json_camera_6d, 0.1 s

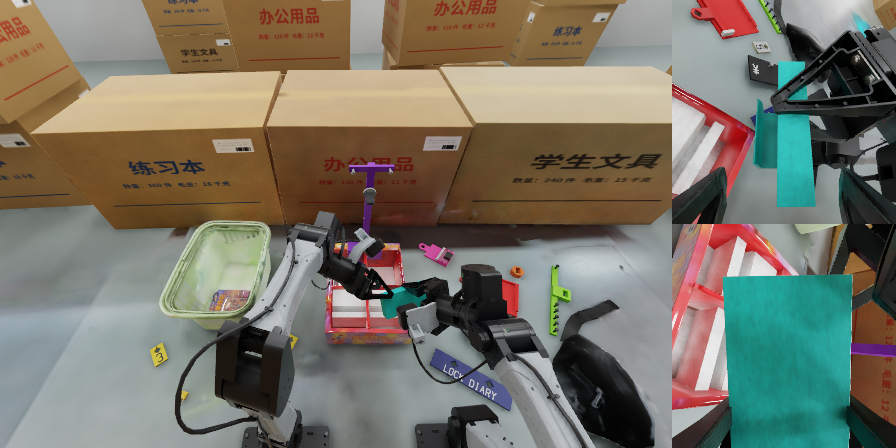R 172 173 662, -56 -2 83, -20 -96 -17, 54. L 103 148 649, 86 44 24, 23 7 -97, 69. Camera 822, -2 -68 -73
{"right": {"position": [0.172, 0.173, 0.662], "rotation": [-0.803, 0.262, -0.536, -0.205, -0.965, -0.165], "gripper": 0.054}, "left": {"position": [0.103, 0.148, 0.649], "rotation": [0.446, -0.894, 0.043, 0.233, 0.070, -0.970], "gripper": 0.069}}

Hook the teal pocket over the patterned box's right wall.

{"right": {"position": [0.172, 0.173, 0.662], "rotation": [-0.803, 0.262, -0.536, -0.205, -0.965, -0.165], "gripper": 0.043}, "left": {"position": [0.106, 0.148, 0.647], "rotation": [0.438, -0.899, 0.023, 0.250, 0.097, -0.963], "gripper": 0.068}}
